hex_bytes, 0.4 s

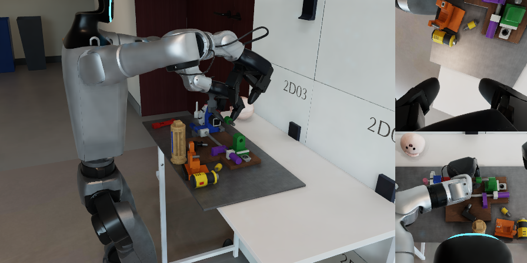R 115 292 859, -18 97 -15, 78 24 59, 47, tips -17 55 129, -18 112 126, -50 44 59. L 90 406 1013, 14 91 -39, 95 -1 31, 19, tips 8 70 122, 10 97 128, 46 41 54. Camera 514, 0 40 92, 100 -1 0

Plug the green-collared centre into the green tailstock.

8008008008008008006F88008008008008008008008008007F28478647C87FA76BFFF800800800800800800800800800
